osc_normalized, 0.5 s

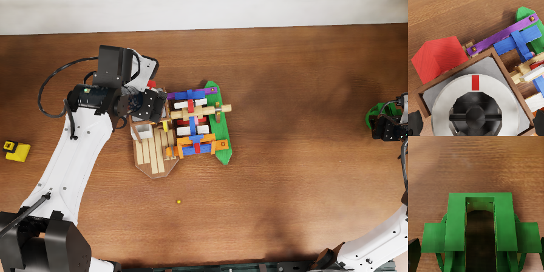R 403 -507 46, 70 2 -71, 2 -100 -1, 91. L 408 154 201, 48 -20 -85, -38 -93 1, 89. Camera 19 32 914, 37 -2 -93, -4 -100 0

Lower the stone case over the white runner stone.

[0.004, 0.001, 0.002, -0.004, -0.011, -0.002, 0.19, 0.000, 0.000, 0.000, 0.000, 0.000, 0.000, -0.88]
